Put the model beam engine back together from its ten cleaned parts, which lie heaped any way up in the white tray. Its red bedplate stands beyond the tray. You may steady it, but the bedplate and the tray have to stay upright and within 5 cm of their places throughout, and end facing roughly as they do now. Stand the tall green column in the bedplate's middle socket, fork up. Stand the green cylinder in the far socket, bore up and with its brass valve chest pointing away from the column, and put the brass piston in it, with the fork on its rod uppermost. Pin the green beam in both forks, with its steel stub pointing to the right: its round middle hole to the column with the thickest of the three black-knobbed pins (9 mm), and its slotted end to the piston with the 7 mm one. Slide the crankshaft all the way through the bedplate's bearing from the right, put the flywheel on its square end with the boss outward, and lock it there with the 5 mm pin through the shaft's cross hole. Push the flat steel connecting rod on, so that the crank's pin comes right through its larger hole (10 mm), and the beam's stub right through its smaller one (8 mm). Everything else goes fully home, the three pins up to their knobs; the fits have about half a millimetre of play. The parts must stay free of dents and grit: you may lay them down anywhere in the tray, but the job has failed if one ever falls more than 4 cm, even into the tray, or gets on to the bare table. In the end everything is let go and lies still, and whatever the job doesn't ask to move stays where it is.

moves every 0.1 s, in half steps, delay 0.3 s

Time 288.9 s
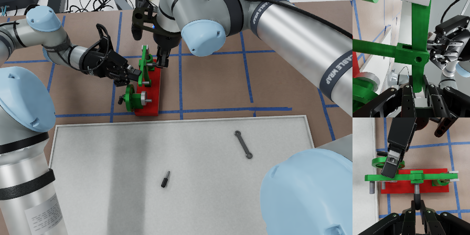C566 R480664366474596501504500600012 L467661354593494464501402520020

R504494499
R504494499
R504496499
R503496500
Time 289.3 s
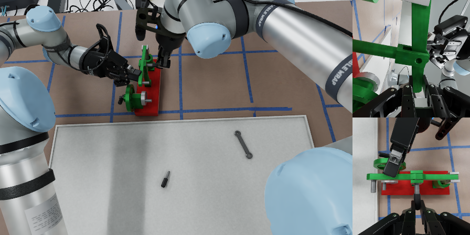C566 R480664365470595500503500600012 L467661354593494464501402520020

hold
hold
hold
hold
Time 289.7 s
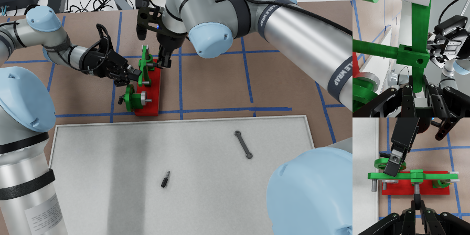C566 R480664365470595500503500600012 L468661354593494464501402520020

hold
hold
R500502500500498493490
R501504502499498488490
R501504502499498488490
R500504500499500491490
R500504500
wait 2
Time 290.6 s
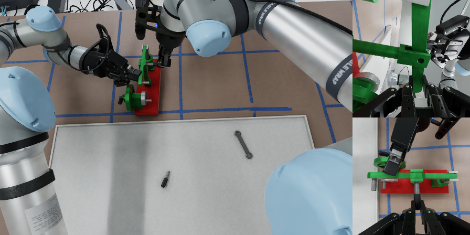C566 R481664366474596500502500600012 L468661354593494464501402520020

hold
hold
hold
hold
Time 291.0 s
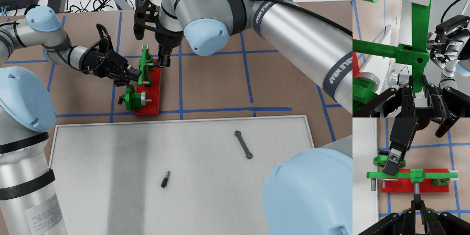C566 R481664366475597500502500600012 L468661354593494464501402520020

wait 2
R497500500
hold
R497498500
R496498501
R496500501
R496500501
R496498501
R497498500
R498498501
R498500501
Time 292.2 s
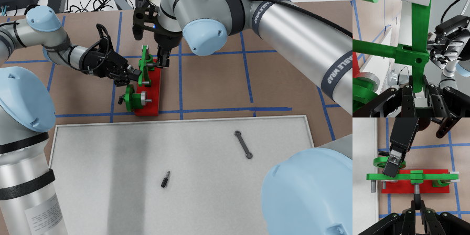C566 R480664366474597500502501600012 L468661354593494464501402520020

hold
R500502500
R500500500
R500500497
R500500500
hold
R497500500
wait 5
R498500501
R496500501
R496500501
R493500500
R493500500
R493500500
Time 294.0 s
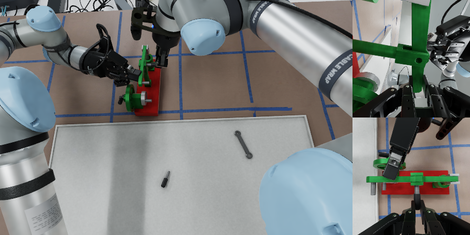C566 R479664366474597500502500600012 L468661354593494464501402520020

R493500500
R494500499
R494500499
R494500499
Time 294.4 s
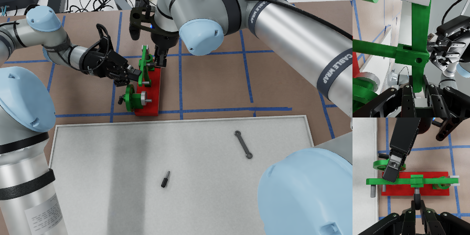C566 R478664366474597500502500600012 L468661354593494464501402520020

R496500501
R497498500
R498500501
hold
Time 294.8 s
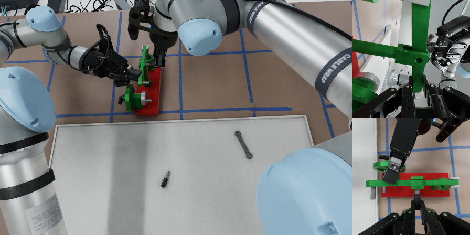C566 R477664366474597500502500600012 L468661354593494464501402520020

hold
R500502500
hold
R500500497
R499500498
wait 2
R497500500
hold
R496500501
R493500500
R491500501
R491500501
R493500500
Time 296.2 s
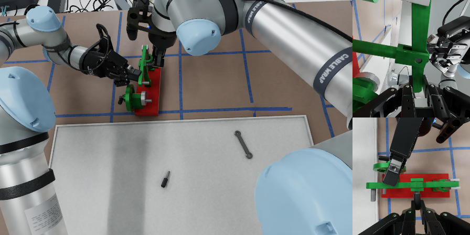C566 R476664366474597500502500600012 L467661354593494464501402520020

R496500501
R496500501
hold
hold
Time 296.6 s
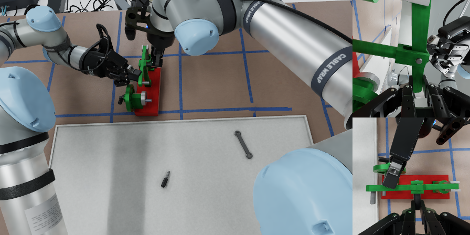C566 R475664366474597500502500600012 L467661354593494464501402520020

hold
hold
R500500500
hold
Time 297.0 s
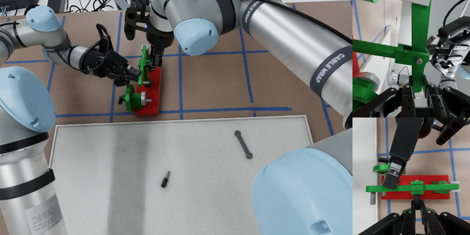C566 R475664366475597500503501600012 L467661354593494464501402520020

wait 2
R500500500500500500514
R500500500500500500514
R500500500500500500514
R500500500500500500514
R500500500500500500511
hold
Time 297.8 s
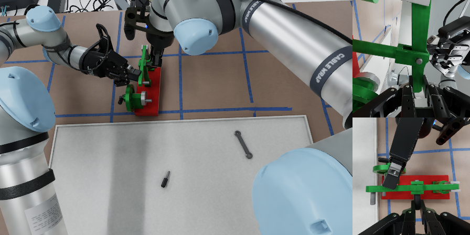C566 R475664366475597500502501600015 L467661354593494464501402520020

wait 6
R503492500
R506482501
R510458500
R514432499
R515404489500504500500
R516384481500506500500
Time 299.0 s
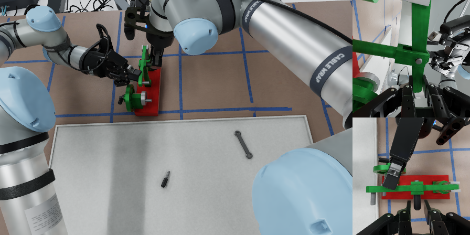C566 R476663366475597500503501600026 L468661354593494464501402520020

R513374456497516500500
R512368435496522498500
R508398443496520498500
R504428455498514497500
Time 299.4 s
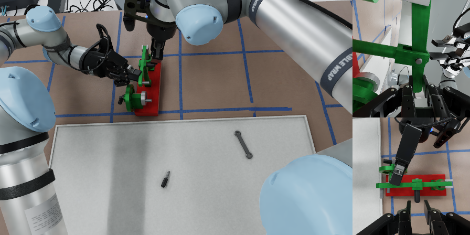C566 R477650364475597500505501600026 L468661354593494464501402520020

R503460470499508498500
R501480484
R500490490
R501494494
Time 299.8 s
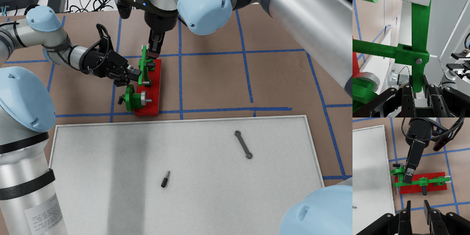C566 R478640358476597501512502599026 L468661354593494464501402520020

R499498496
hold
hold
hold
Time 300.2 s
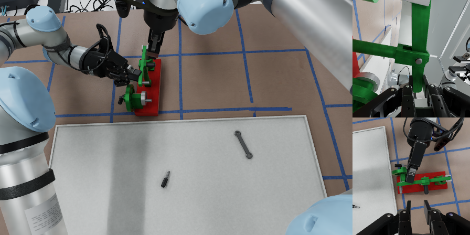C566 R478639357476597501513502599026 L468661354593494464501402520020

hold
R500502500500502500500
R498504497497506500500
R496510488496512498500
R495518479493518497500
R492526469490526497500
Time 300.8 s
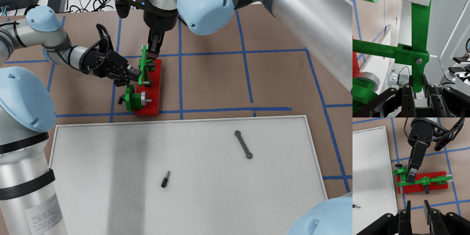C566 R478639357476597501513502599026 L468661354593494464501402520020

R490534458490532497500
R489540447488540497500
R487546438486546495500
R487552428484554494500
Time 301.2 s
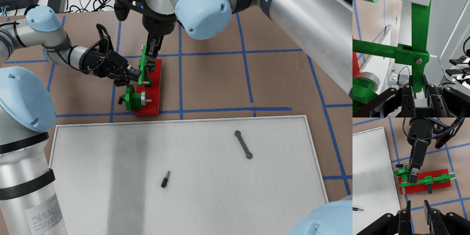C566 R477642354477597500521505598026 L468661354593494464501402520020

R489558419483560493500
R488564412481564491500
R490568404481568491500
R492570397480572490500
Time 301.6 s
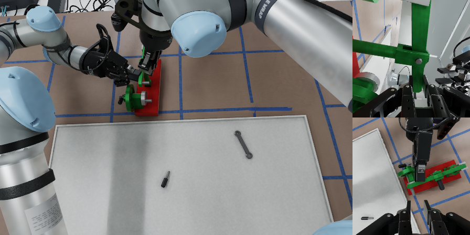C566 R476648346479598498541510591026 L468661354593494464501402520020

R495572390480576490500
R499574385480578490500
R502574383482580488500
R505574380482580486500
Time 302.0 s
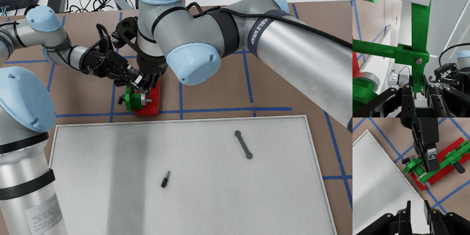C566 R475656335482598496565515574026 L468661354593494464501402520020

R508574378482580486500
R513574377484580484500
R515572378485578486500
R519568380487576485500
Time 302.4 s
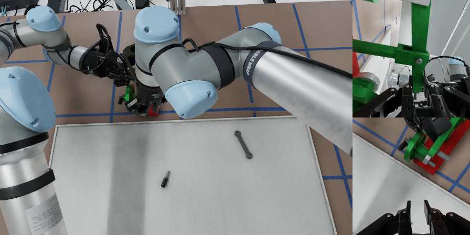C566 R475666319486599493589516543026 L468661354593494464501402520020

R522564383488574487500
R523562388488572487500
R524558394491568487500
R525552401492564489500
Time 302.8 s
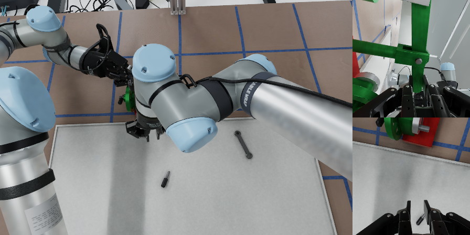C566 R477674306489599492598512516026 L468661354593494464501402520020

R525548408493558487500
R525542418495552489500
R523536426496546491500
R520530439497538492500
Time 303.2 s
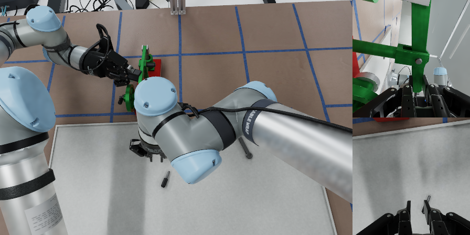C566 R479680293492599490599507487026 L468661354593494464501402520020

R517524451496530495500
R513516466498522497500
R508510480498514497500
R503506488499508498500
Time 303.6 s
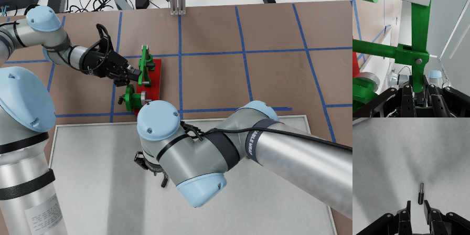C566 R482685285494599490595503469026 L468661354593494464501402520020

R501502494
hold
hold
hold
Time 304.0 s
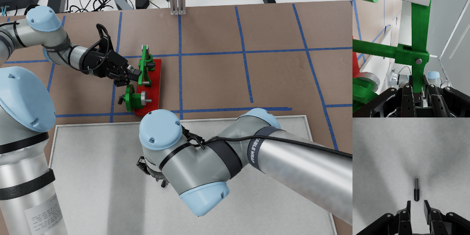C566 R483686282494599489593502464026 L468661354593494464501402520020

hold
R500510500
R499518498
R500524497
R500530497
R500530497
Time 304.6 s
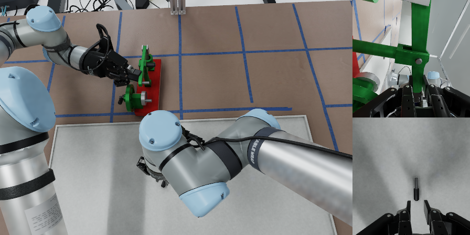C566 R483686282494599490593502464026 L468661354593494464501402520020

R500526497
R500526497
R499524498
R499522498
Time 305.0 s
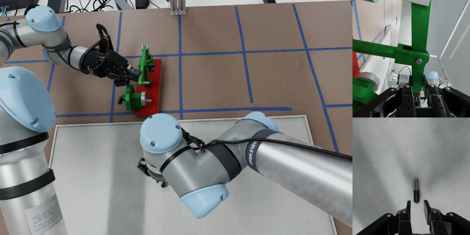C566 R483689282494599490593502464026 L468661354593494464501402520020

R499520498
R499518498
R500518497
R500516497
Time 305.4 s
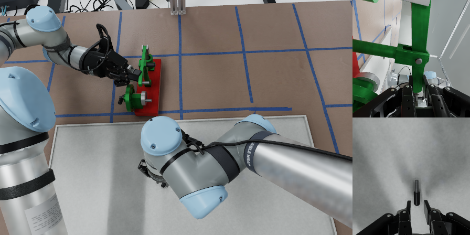C566 R483692281494599490593502464026 L468661354593494464501402520020

R500514497
R500514497
R499512498
R499512498
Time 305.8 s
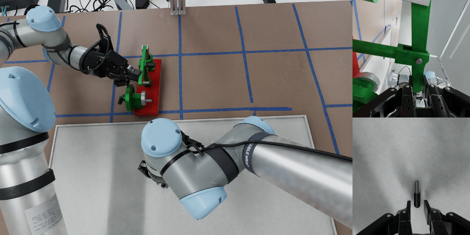C566 R483694281494599490593502464026 L468661354593494464501402520020

R499512498
R500512500
R502512499
R502512499
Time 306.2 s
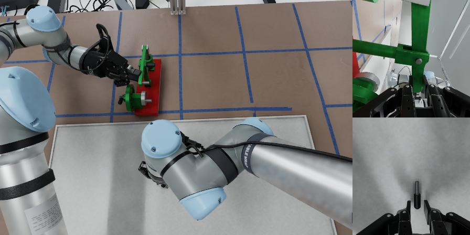C566 R483695281494599490593502464026 L468661354593494464501402520020

R502510499
R500510500
R499510498
R499510498
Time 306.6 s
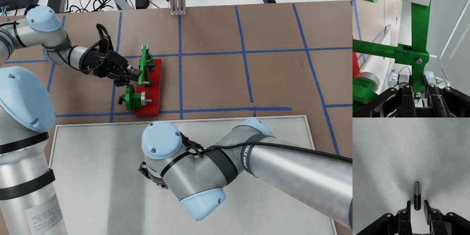C566 R483696281494599490593502464026 L468661354593494464501402520020

R499508498
R502506499
R502506499
R502504499
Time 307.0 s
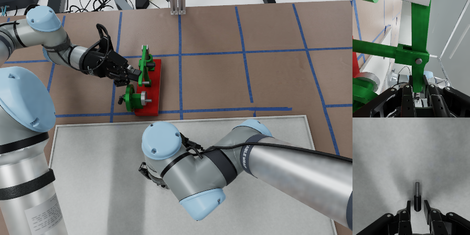C566 R482697281494599490593502464026 L468661354593494464501402520020

hold
hold
hold
hold
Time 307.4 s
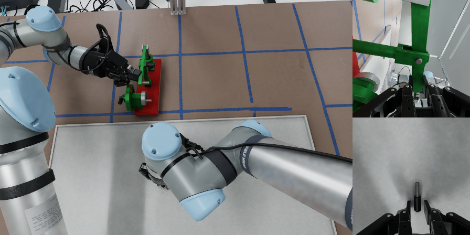C566 R483697281494599490593502464026 L468661354593494464501402520020

hold
R498500501500500500474
R498500501500500500474
R498500501500500500474
hold
R498498501500500500485
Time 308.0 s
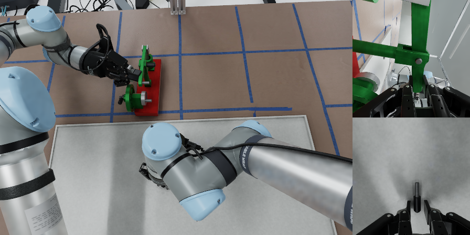C566 R483697281494599489593501464021 L468661354593494464501402520020

R498498501500500500487
R500498500500500500487
R500500500500500500487
hold
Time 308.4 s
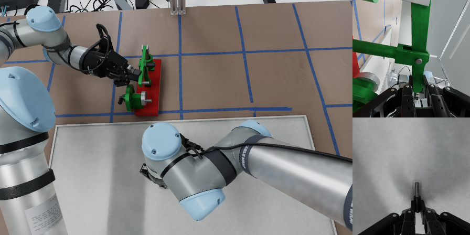C566 R483697281494599489593501464012 L468661354593494464501402520020

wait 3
R500488500
R500478500
R501452504500496500490
R499428513
R500402537503484500490
R498382563503476500490
R500368589503464500490
R500358609503458500490
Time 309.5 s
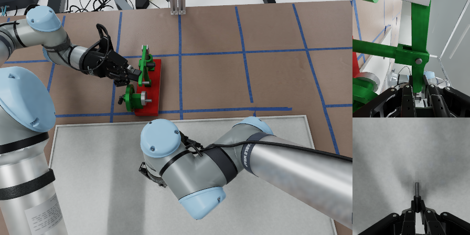C566 R482690282495599489594501466012 L468661354593494464501402520020

R500388589501464502490
R501386593501462502490
R500382599501460502490
R501370610503456500490
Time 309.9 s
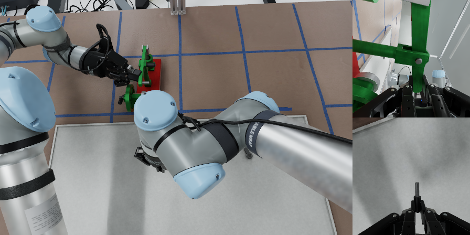C566 R482676292496599490598502479012 L468661354593494464501402520020

R501360620503452500490
R501392593503462500490
R500390596503462500490
R501386600503460500490
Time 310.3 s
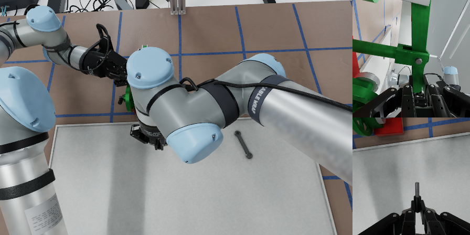C566 R482662304497599490600503496012 L468661354593494464501402520020

R500410579500468500490
R500434559500478500490
R502462533500486500490
R502482516500494500490
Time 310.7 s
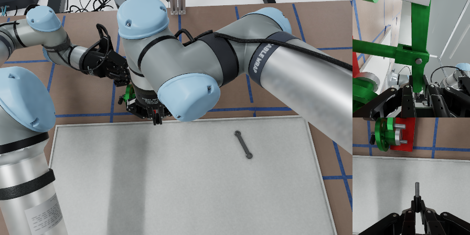C566 R482647317498600490599503514012 L468661354593494464501402520020

R501492509
R501496504
hold
hold
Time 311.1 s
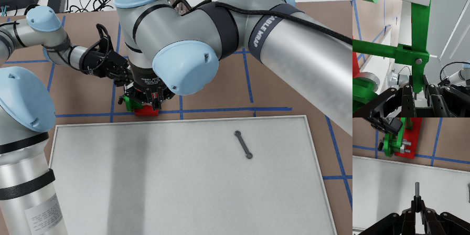C566 R482643320499600490598503518012 L468661354593494464501402520020

hold
hold
hold
R500502503500498500490
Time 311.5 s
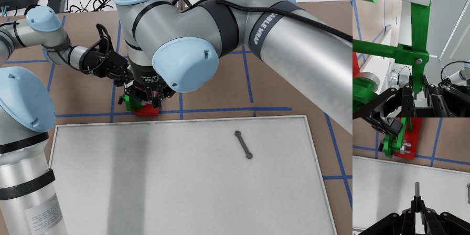C566 R482643321499600490598503518012 L468661354593494464501402520020

R498504511500492500490
R498504524501484502490
R494506544503474500490
R494508561504462502490
R493512579504452502490
R492514595505442504490
R493518606505434504490
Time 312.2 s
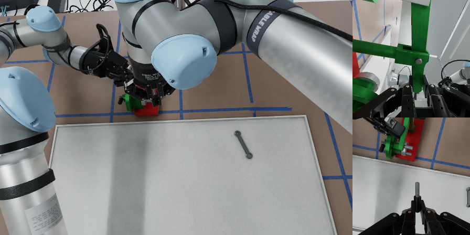C566 R481644324499600491597503526012 L468661354593494464501402520020

R494522618505428504490
R497526626505422504490
R499532632507418503490
R501536635506416501490
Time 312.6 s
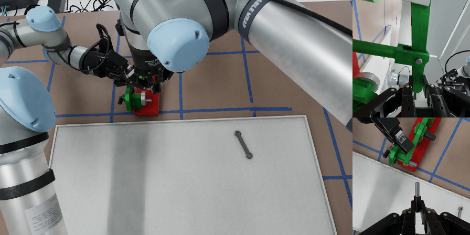C566 R480646335500600493587504549012 L468661354593494464501402520020

R503540634506414501490
R506542631506414501490
R510544626506416501490
R512544619504418499490
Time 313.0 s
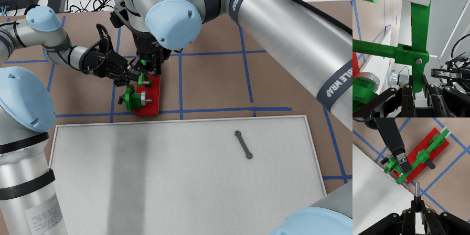C566 R480650353501600496562503578012 L468661354593494464501402520020

R514544611504424499490
R515542603502430499490
R514538591502438499490
R513534577502446499490
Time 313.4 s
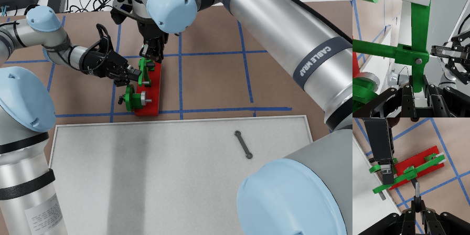C566 R482656368502600498532501595012 L468661354593494464501402520020

R512528561502456499490
R509520543502468499490
R505514528500480500490
R503508515500488500490
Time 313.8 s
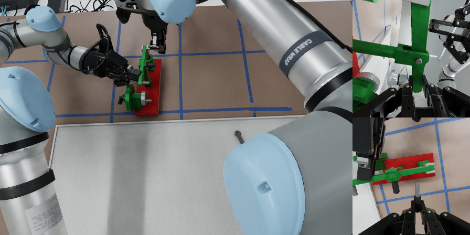C566 R483660378503600499510500600012 L468661354593494464501402520020

R501504509
R501502504
hold
hold
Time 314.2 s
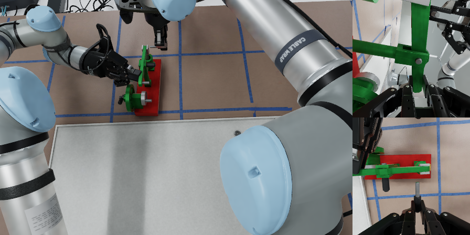C566 R484661380503600500503500600012 L468661354593494464501402520020

hold
hold
hold
R499502498
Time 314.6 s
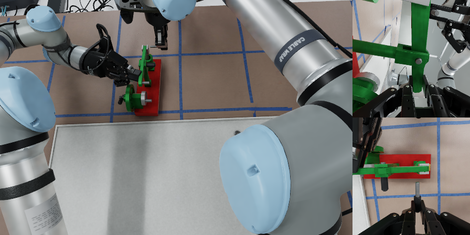C566 R484661380503600500502500600012 L468661354593494464501402520020

R500504500
R498504501
R498506501
R498508504
R498508504
R498508504
R499506506
R499508506
R499508506
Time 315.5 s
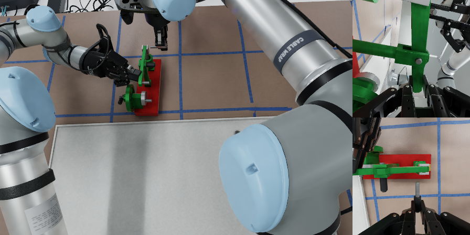C566 R484662381503600500502500600012 L468661354593494464501402520020

R499508506
R499506506
R498506504
R498506504
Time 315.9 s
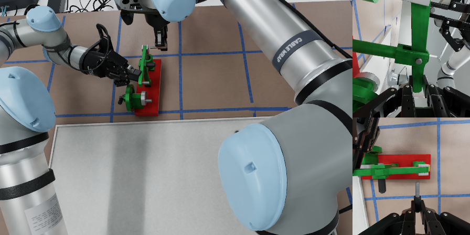C566 R483663381503600500502500600012 L468661354593494464501402520020

R498506504
R497506507
R498506504
R499506506
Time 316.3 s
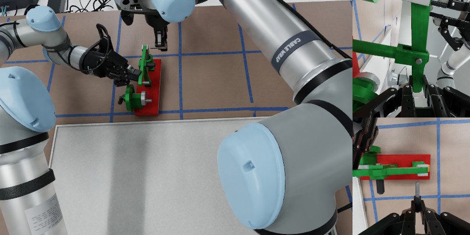C566 R483664382503600500502500600012 L468661354593494464501402520020

R498506504
R499506506
R499506506
R499506506
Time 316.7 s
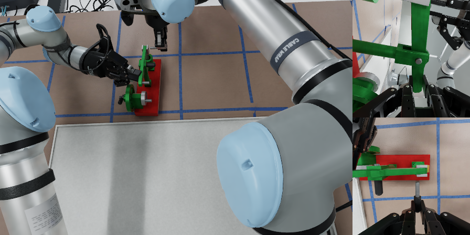C566 R483665382503600500502500600012 L468661354593494464501402520020

R499506506
R499506506
R499506506
R499506506
